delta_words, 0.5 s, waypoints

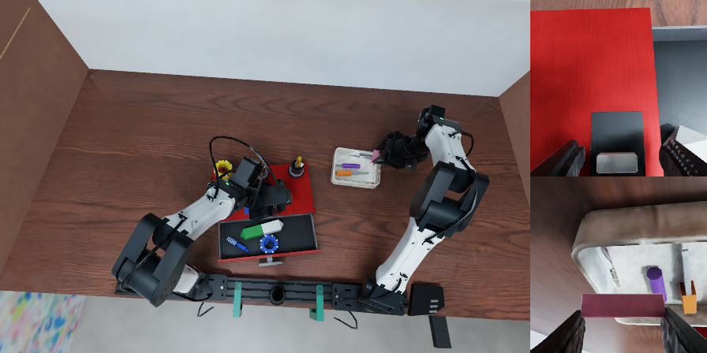R 384 859 432, -41 89 21, -34 7 -94, 45. L 45 849 258, 64 76 5, 9 -1 -100, 40. Camera 931, 1 92 38, 100 -1 0

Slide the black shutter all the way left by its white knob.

R left 7 down 31 near 8 tipnear 3 ccw 1 tipleft 3 close 45 L left 1 down 8 away 3 ccw 1 tipleft 1 open 1
